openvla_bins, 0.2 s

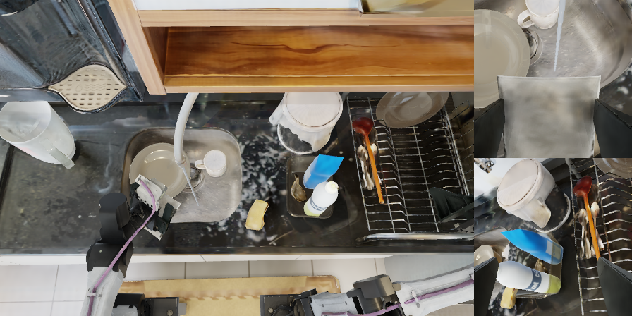R 459 78 773, -16 -80 58, 85 19 49, 87. L -205 125 989, 47 -46 75, 83 51 -21, 74. Camera 1291, 0 -36 -93

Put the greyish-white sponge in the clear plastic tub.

128 128 128 128 128 128 254 142 128 125 133 135 133 94
